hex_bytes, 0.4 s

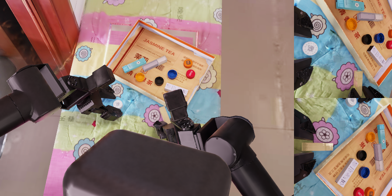R 64 975 333, -19 83 52, 94 0 33, 26. L -100 981 394, 51 83 20, 36 0 -93, 42. Camera 1002, 0 92 39, 100 0 0

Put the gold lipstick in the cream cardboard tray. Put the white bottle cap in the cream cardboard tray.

8CB8036C77FD7F57FFFA98CC8076C88067F0804CEA
